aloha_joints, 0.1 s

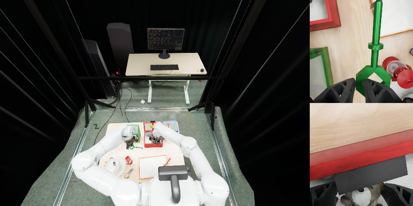R joints -24 -94 -7 -39 -20 -29 55, 473 75 44, -1 17 -98, 25 95 17, 52. L joints -7 -26 23 -102 -11 25 -68, 382 268 189, -2 -6 -100, -99 17 1, 9. Camera -57 72 1274, 64 -1 -77, -3 -100 -1
[-0.120, -0.451, 0.407, -1.787, -0.193, 0.436, -1.194, 0.11, -0.424, -1.637, -0.120, -0.688, -0.351, -0.510, 0.966, 0.66]

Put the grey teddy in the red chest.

[-0.091, -0.420, 0.382, -1.802, -0.270, 0.480, -1.122, 0.00, -0.378, -1.564, -0.093, -0.827, -0.311, -0.468, 1.039, 0.66]
